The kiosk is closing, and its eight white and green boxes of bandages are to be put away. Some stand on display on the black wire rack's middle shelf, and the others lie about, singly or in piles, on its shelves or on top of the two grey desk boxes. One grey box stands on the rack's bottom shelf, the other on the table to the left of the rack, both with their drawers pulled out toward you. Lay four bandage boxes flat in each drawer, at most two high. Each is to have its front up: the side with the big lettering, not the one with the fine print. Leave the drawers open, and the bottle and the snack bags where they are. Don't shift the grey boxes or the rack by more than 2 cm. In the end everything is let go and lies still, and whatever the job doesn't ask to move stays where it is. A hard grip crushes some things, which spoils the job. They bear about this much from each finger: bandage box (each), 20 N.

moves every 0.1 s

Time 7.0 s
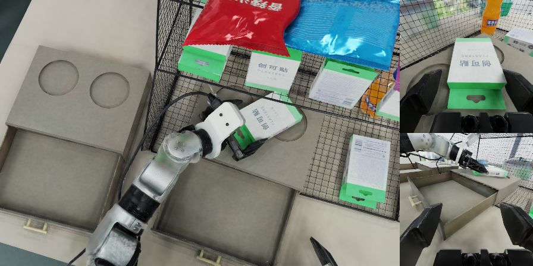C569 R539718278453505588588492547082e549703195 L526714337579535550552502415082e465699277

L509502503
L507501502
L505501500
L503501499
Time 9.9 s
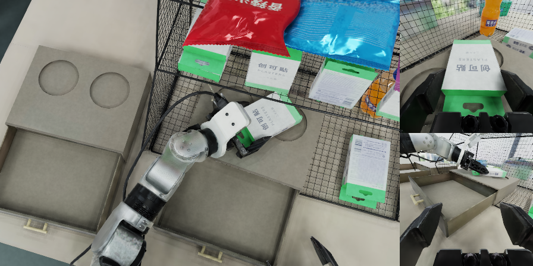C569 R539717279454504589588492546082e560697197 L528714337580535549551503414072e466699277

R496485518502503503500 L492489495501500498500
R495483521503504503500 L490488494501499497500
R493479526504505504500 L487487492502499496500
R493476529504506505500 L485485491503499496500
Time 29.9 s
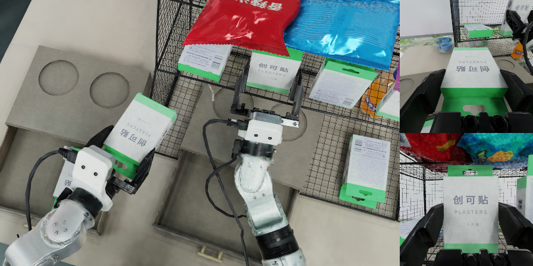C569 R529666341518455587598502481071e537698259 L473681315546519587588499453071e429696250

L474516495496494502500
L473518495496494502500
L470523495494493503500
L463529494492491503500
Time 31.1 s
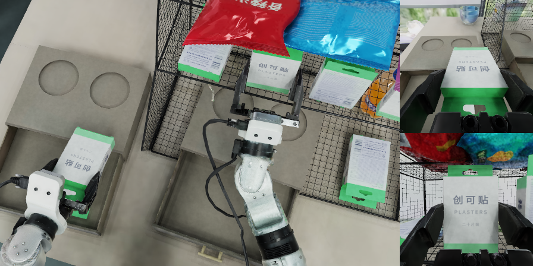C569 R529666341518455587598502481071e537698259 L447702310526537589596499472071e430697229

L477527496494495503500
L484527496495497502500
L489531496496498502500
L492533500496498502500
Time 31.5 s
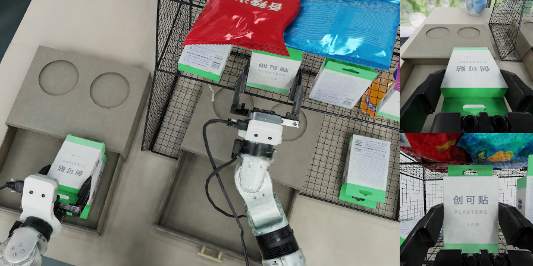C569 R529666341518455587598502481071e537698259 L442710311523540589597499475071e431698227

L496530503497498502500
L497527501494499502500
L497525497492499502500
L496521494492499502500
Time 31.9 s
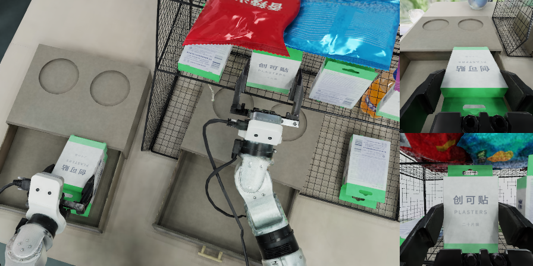C569 R529666341518455587598502481071e537698259 L443716313522541589597500476072e432700228

L495522491489499503500
L494524489485499504500
L494524488484499504500
L495521488487499502500
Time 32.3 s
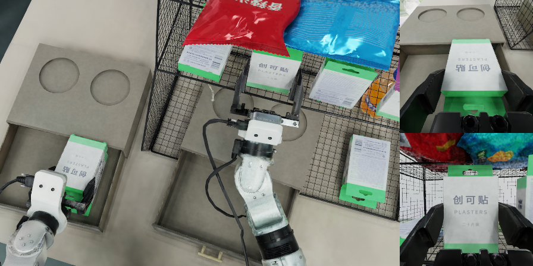C569 R529666341518455587598502481071e537698259 L442719312521549585597501475072e430699230

L495520488487499502500
L495521488486499503500
L494523487484498503500
L495520487487498502500
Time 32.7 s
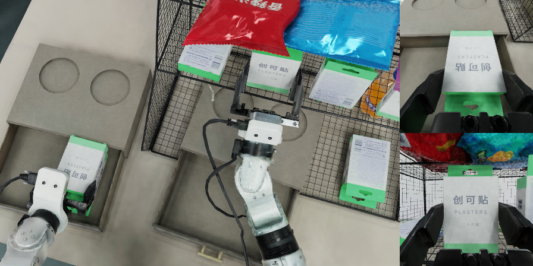C569 R529666341518455587598502481071e537698259 L442721312520557580597501475072e429698232

L495517488490498502500
L495514489492499501500
L495510492495499501500
L495505494497499501500
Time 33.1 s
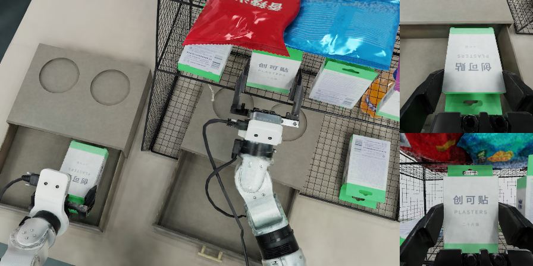C569 R529666341518455587598502481071e537698259 L442724310519562576597500475072e429697232

L495505494
L496504495
L497503497
L497503498
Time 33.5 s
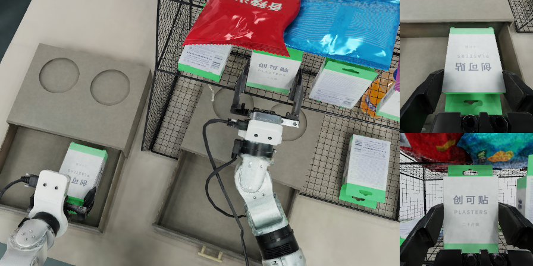C569 R529666341518455587598502481071e537698259 L442725309519562576597500475072e429697232

L498503498
L498503498
L498503498
L498502499
L499502499
L499502499
hold
Re513494504
Re524485507
Re530477511
R497505500e525472511
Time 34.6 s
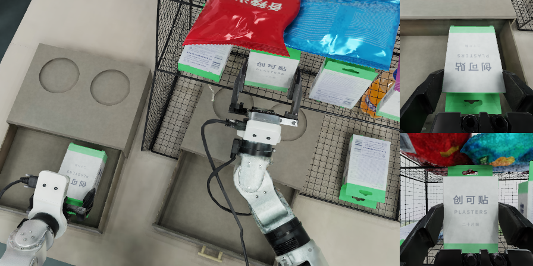C569 R527665341516453587599501483071e543693262 L441725309519563575597500476072e429697232

R501506501e518477509
R509505501498503501500
R514503501499504501500
R516500501500505500500
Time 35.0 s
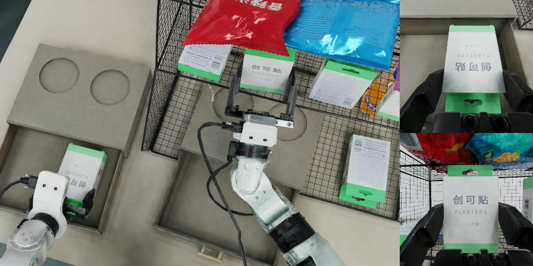C569 R527666341516454587599502483071e546689263 L441725309519564575597500476071e429697232

R512499501500504500500
R507499501
R502500501
hold
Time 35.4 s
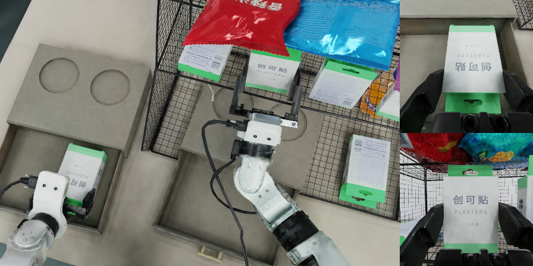C569 R528666341517454587598502481071e547688264 L441725309519564575597500476071e429697232

hold
hold
hold
L501499500501500500514
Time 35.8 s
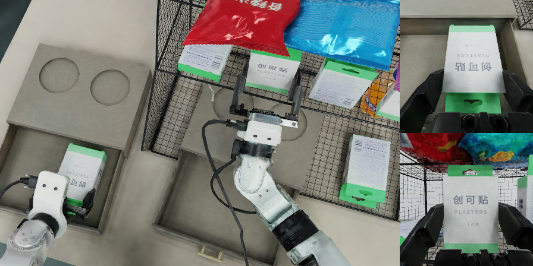C569 R529666341517454587598502481071e547688264 L441726308519564575597499476073e429697232

L501499500501500500511
L501498501501501500507
L501497502
L500497502
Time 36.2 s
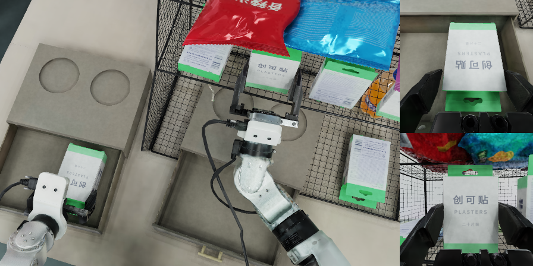C569 R529666341518454587598502481071e547688264 L441726308518564575597500477081e429697231

L500498502
L500498500
L499498499
L498492492
L496487486
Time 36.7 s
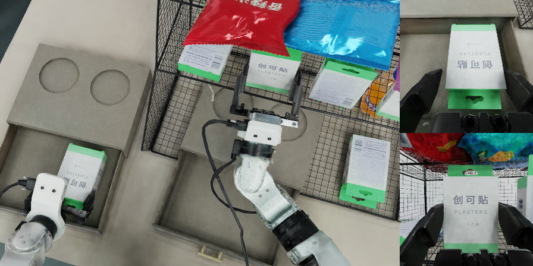C569 R529666341518454587598502481071e547688264 L440724307518564575597501476081e428696230

L501481482500502500500
L505479483500503499500
L521481488499509499500
L533485493498515499500
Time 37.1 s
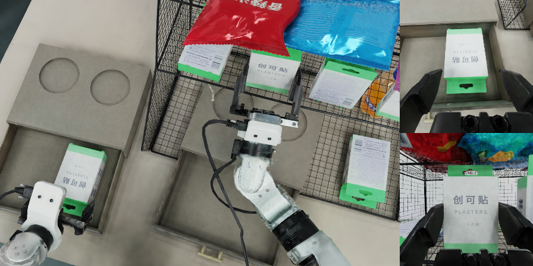C569 R529666341518454587598502481071e547688264 L442719302521564574596501472081e427693227

L530491495498514500500
L532494498498514500500
L537496499497516500500
L533497499497514500500
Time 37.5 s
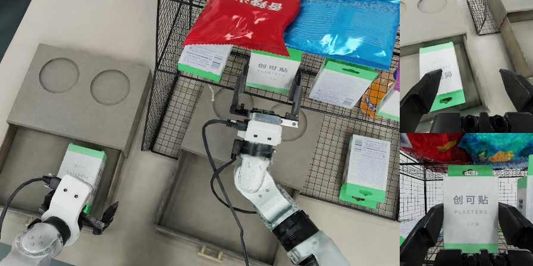C569 R529666341518454587598502481071e547688264 L456714303536565567588501452081e425691234

L532500498497514500500
L536499499497516500500
L531499499498514500500
L532501497497514500500
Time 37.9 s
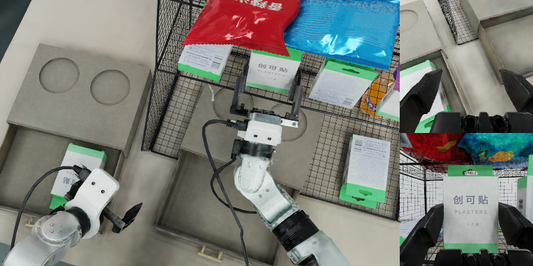C569 R529666341518454587598502481071e547688264 L467713303547565559577501437081e424690242

L535501498497516500500e500491527
L531500499497514500500e501490525
L531502498496514500500
L536501498497515500500
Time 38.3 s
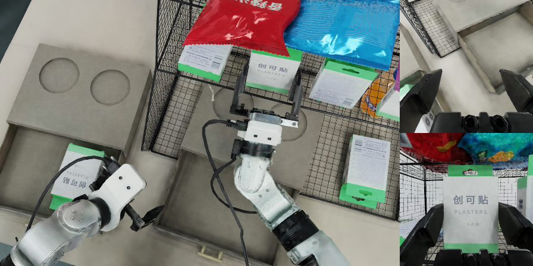C569 R529666341518454587598502481071e547688264 L477712303556566550566501425081e425688250

L531501498498513501500
L530505495496513502500
L533506495496515502500
L530504497497514502500
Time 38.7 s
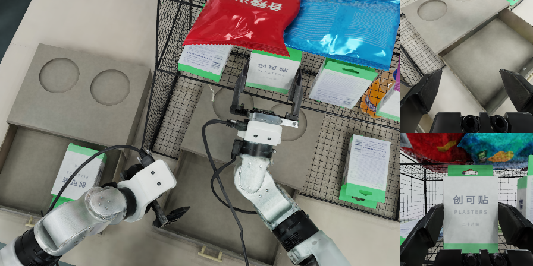C569 R529666341518454587598502481071e547688264 L492710304565567537549502413081e430687263

L530512494497513503500
L533515494497514503500
L531514494498513503500
L519518496499507503500
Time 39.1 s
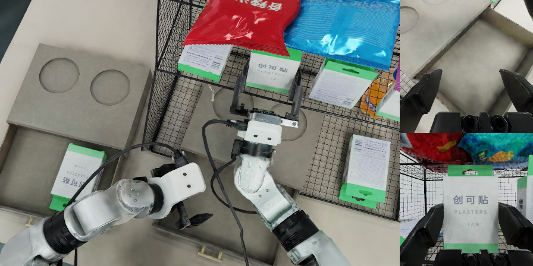C569 R529666341518454587598502481071e547688264 L502714302568569526535501406081e436688270

L511521496499503501500
L507520497
L505519497
L504516495
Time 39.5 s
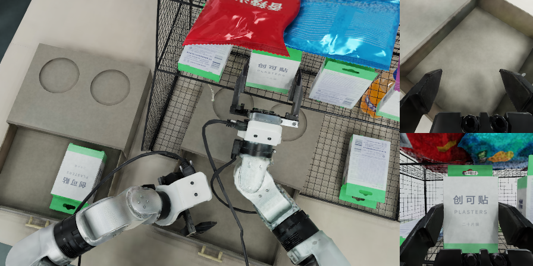C569 R529666341518454587598502481071e547688264 L504723300567570523533499406081e437692268

L503512495
L503507496
L503502495
L501500494
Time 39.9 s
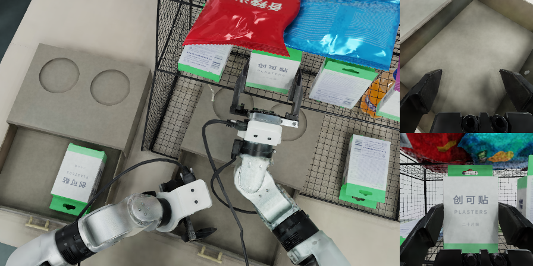C569 R529666341518454587598502481071e547688264 L504726297568570523533499406081e436694266

L500500492
L500499495
L500497496
L499497495
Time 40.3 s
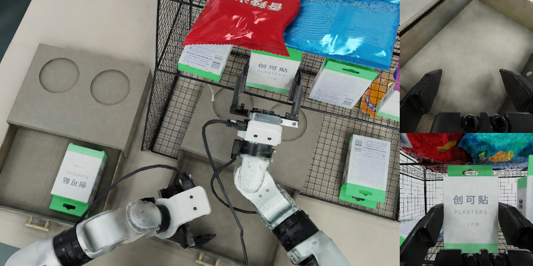C569 R529666341518454587598502481071e547688264 L504726295568570523533500405081e436694265

L499498495
L500498497
L501498499
L501498499
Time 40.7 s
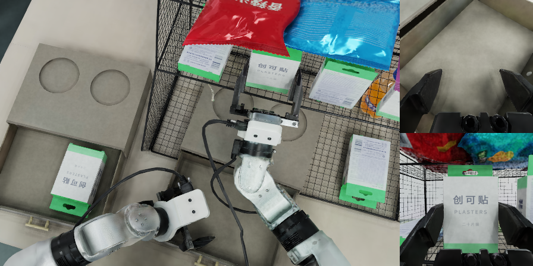C569 R529666341518454587598502481071e547688264 L503726294568570524533500406081e435694264

L501498499
hold
hold
hold
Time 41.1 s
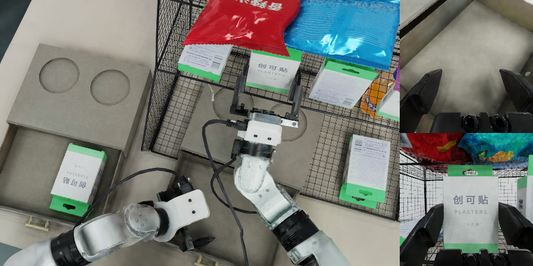C569 R529666341518454587598502481071e547688264 L503726294568570523533500405081e435694264

hold
R499498494
R498496489
R495497484 L500495505
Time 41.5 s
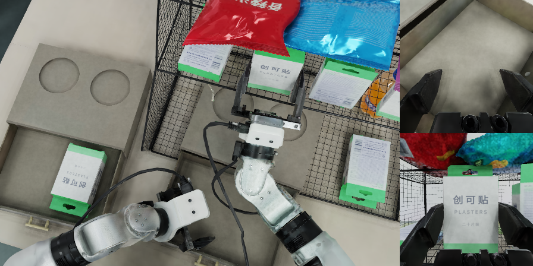C569 R529664339518453586598503481071e549688263 L503726294568570523533500405081e435694264

R493503483 L501491509
R493506481498499500500 L499479513
R494506480 L497471513
R494510480496498500500 L495466517501496499500
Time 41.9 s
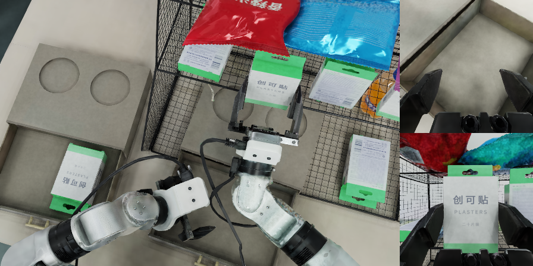C569 R528665333518455587598503481071e553689261 L503718298568569524532501405081e436691268

R495513481494497501500 L493465521503493497500
R496512486494497501500 L494474518503493497500
R497515486492496502500 L494475522505491496500
R498518484491495502500 L496473527506488494500
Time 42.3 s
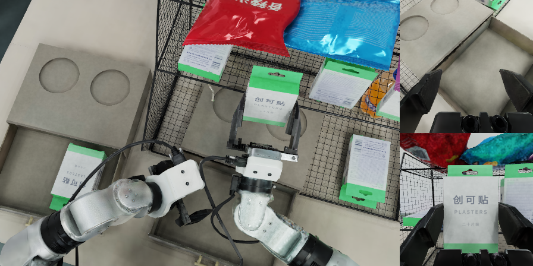C569 R527669327515461591599503485071e557690257 L501709304568566533540504409081e436688270

R499518484491495502500 L496473527506488494500
R498521483488494502500 L497473529507486492500
R498525481485494503500 L497472531509484491500
R498520485488496502500 L498479524507488492500
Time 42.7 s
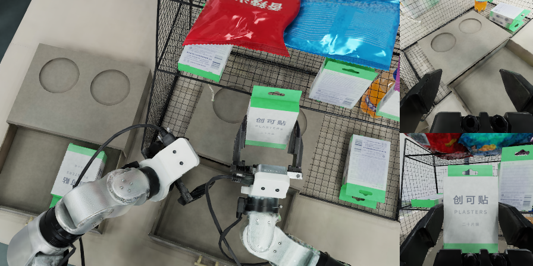C569 R527675321510474596599503490071e562690253 L500700314566557549555508417081e438689272

R497521485487495503500 L497479524507488492500
R499526484484495503500 L497476528508485491500
R499532480479495503500 L497471532510482488500
R497532479478495504500 L496470532510482488500e510504505
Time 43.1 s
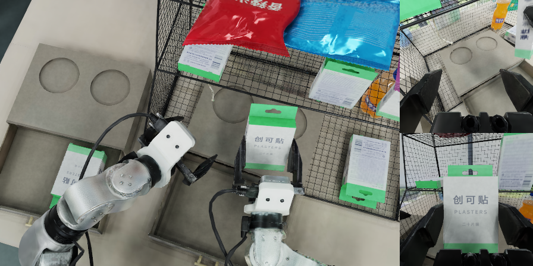C569 R527683316505493600600504495071e566690249 L500692322562544565569509428081e442691274

R497531479477496504500 L495471531510481488500e511504505
R498531480478497503500 L496471531510481488500
R498529481478498503500 L497474528509482488500
R498529481479499503500 L495473529509481489500
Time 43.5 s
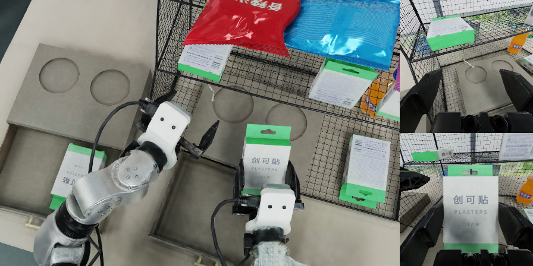C569 R527693309502518598600507497071e569688247 L499683332551528581584506445081e446692276

R497527481480499502500 L495474528509480489500
R496525482481500501500 L495474526509480489500
R496526481480501501500 L496481519507485492500
R495526480479502501500 L497487513504490495500
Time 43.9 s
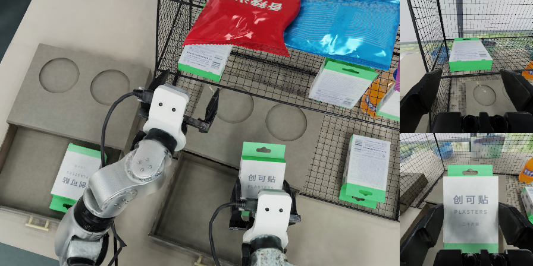C569 R526700303502540592600507494071e568688247 L497676340536516592593499463081e453694278

R494525479479503500500 L499493507502495498500
R494522480481503499500 L500495503502497499500
R495520482484502499500 L501497501
R498515488489502499500 L502497501
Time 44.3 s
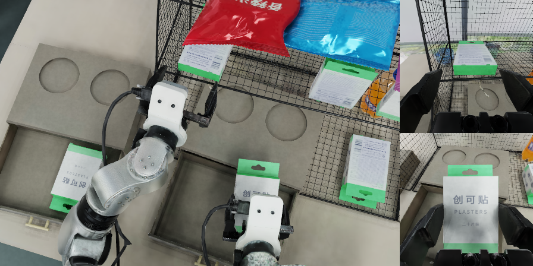C569 R524706297506557582599505490071e566687251 L496675341533514593594499467081e454694278

R498512490491502499500e502474515 L503498500
R498512489491502499500 L502498500
R499516487490503500500 L502498500
R499518486489503500500 L501498500
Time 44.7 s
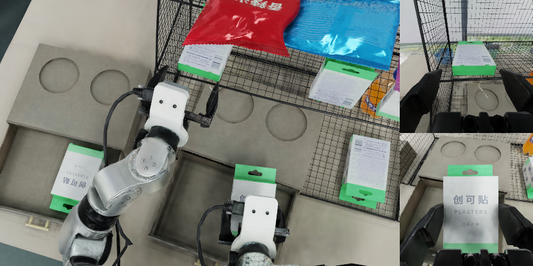C569 R523707295508562578599502488071e566677257 L497675341533514593594499467081e454694278

R500515488491504500500
R500514489491504499500
R499514489492503500500
R501512492493502500500
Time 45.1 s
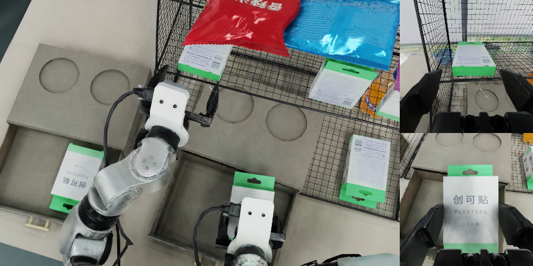C569 R522710292510568573599501485071e563670261 L497675341533513594594499467081e454694278

R501508495496501500500
R501504498
R501502499
R501503499
R501503499
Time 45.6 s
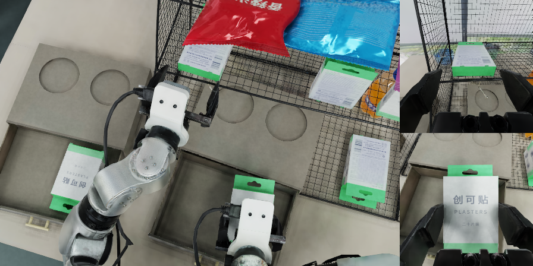C569 R522711292511569571599500485071e563671261 L497675341533513594594499467081e454694278

R501502499
hold
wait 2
R500507500503501499500 L503500503497500501500
R500514500506501499500 L507501506495499502500
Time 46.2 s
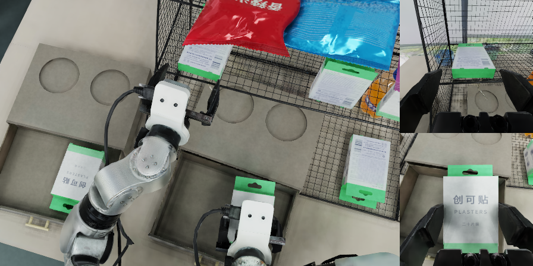C569 R522713291511568572599500484071e562671261 L498673342532513594595499468081e455693279

R500519499505501500500 L508505511494499503500
R502522498 L506509514496499502500
R501521498499500500500 L505509516
R500518499 L505506516
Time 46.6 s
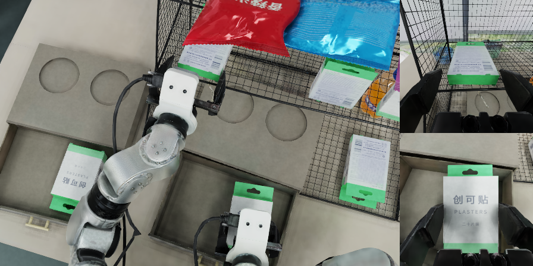C569 R523720291512567573599500483071e559674263 L500675346530518594595499469081e458691281

R500512500 L504503511
R499511500498499501500 L503502509
R499510500 L503502508
R499511499497500501500 L503501509
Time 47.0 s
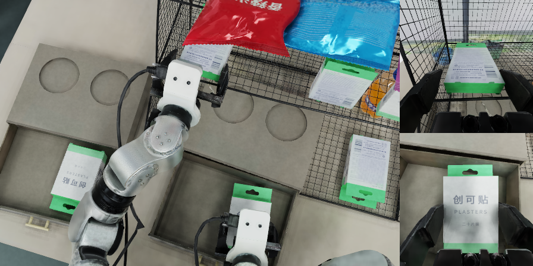C569 R523724291511568573599501484071e559676262 L501676350530518594595500469081e459689282

R500511498 L503502508
R500510500 L502501505
R500509503498500500500 L501501502
R500507504
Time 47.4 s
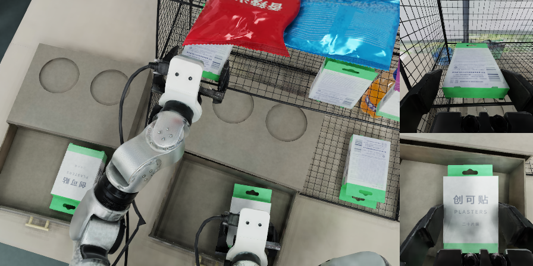C569 R523727292512569572599501483072e559678262 L501676351530518594595500470081e459689283

R500505502 L501499500500501500495
R500503500 L501499500500501500495
R499502499 L501499500500500500490
R499502499 L500500500500500500490
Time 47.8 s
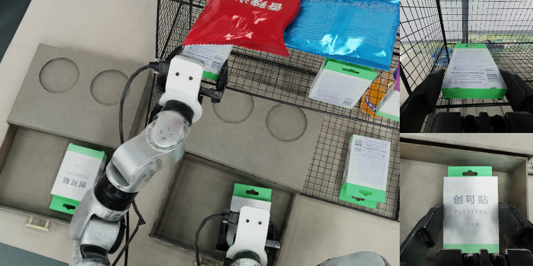C569 R523727292512569571599501483072e559678262 L501676351531518593595499469073e460689283

R499502499 L500500500500500500490
R499502499 L500500500500500500490
R499502499 L499500500500500500495
R499501499 L499500500500500500495
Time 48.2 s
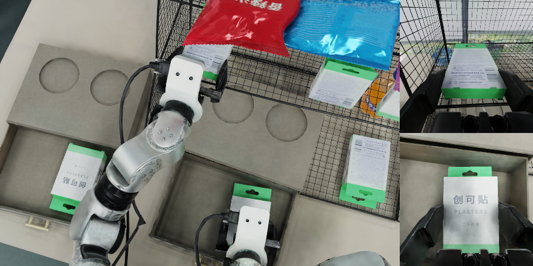C569 R523727292512569571599500483072e559678262 L502676351531518593595499469071e460689283

L500500500500500500495
L499500500500500500505
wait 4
R500500499500499500514 L502494496500502497500
R500500499500499500511 L503487491500504494500
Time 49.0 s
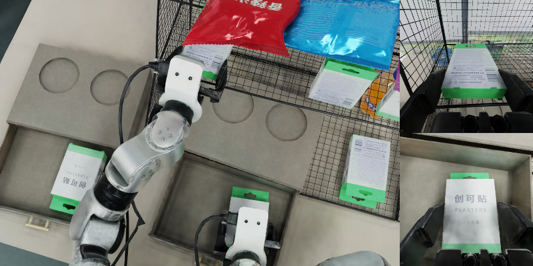C569 R523728292511570571599500485074e559678262 L501676351531518593595499469071e459689283

R501499501501501500507 L505486485499508489500
R502499502 L507487480498511485500
R502492502503501500500 L506491482498510485500
R501486502504501500500 L505492484498509486500
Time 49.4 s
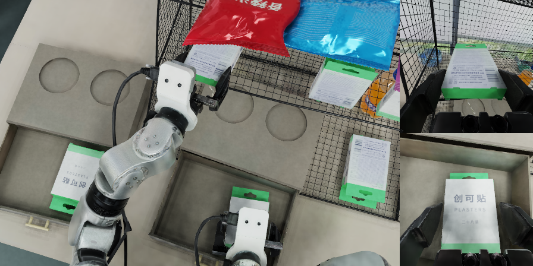C569 R523728292511570571599500484081e559678262 L503671346543513590590485459071e458691281

R500474506508500500500 L505495486498509487500
R500466510511499501500 L505496485498509486500
R501467513513498508500 L505497483497511484500
R499472512514497514500 L505496481496512482500
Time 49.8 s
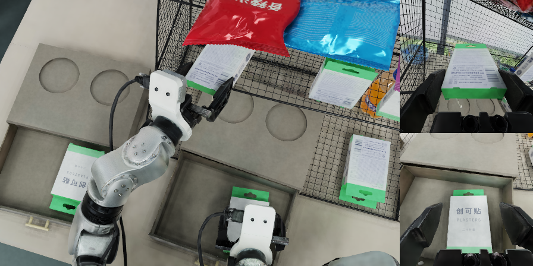C569 R524717295508561579599506485081e562674261 L505670340555507583580468450071e457695278

R497476511514496518500 L505496480495513481500
R495478510514496519500 L505497479495513480500
R496478509515497519500 L504498479495513481500
R496478508515497519500 L504499479495513481500
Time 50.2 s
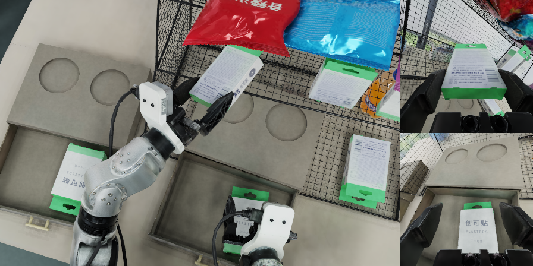C569 R523711298494548587595529491081e568674255 L506670333567498574563448442071e456700274

R497478507516497519500 L503499479495513481500
R498477507516498519500 L503501480494513480500
R498478506516498518500 L503501480494513480500
R499477506516499518500 L504502480493513481500
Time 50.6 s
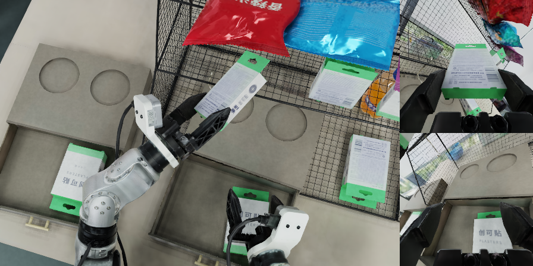C569 R522705300482530594586551500081e570678251 L507671327575486565540432438071e457705268

R500477505517499517500 L503503480493513481500
R500476504517500517500 L503504480493514481500
R500476504517500517500 L503505480493513481500
R499476503517500518500 L503506481492513481500
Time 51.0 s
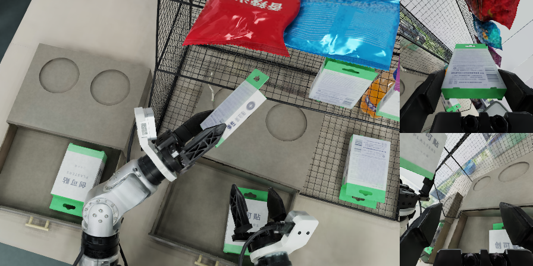C569 R521699301478512597575565510081e571682248 L507672321579475556519423439071e458709263

R500477503517501517500 L503507481492513481500
R499477502517502517500 L503507482492512482500
R499476503517503517500 L503507482493512483500
R500475503517503517500 L503506482493511484500
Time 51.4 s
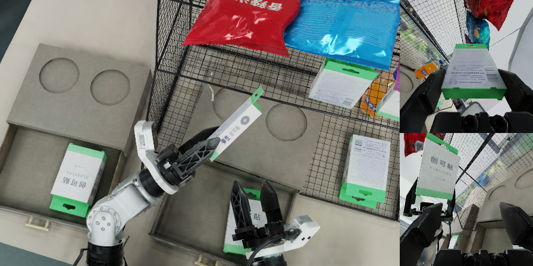C569 R520692302479486597558578523081e566690248 L507674315578461548492416446071e460712257

R500475504517503516500 L504506483493511485500
R499476504516504516500e483522497 L504506483493511485500
R498477505515504515500e481523497 L504505486495509489500e512504489
R498479506513504513500 L504504489496507492500e512503492
